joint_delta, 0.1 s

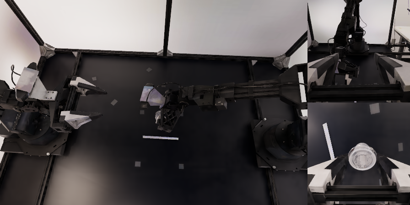R joints -9 19 14 -1 40 1, 75 3 68, 5 31 -95, 99 -16 0, 45. L joints -1 -54 69 0 -17 -1, 3 170 322, 0 -100 4, -100 0 3, 60. Camera -202 17 782, 42 2 -91, 6 -100 0

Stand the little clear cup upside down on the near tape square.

R512454581500382498496 L491587524469395532500
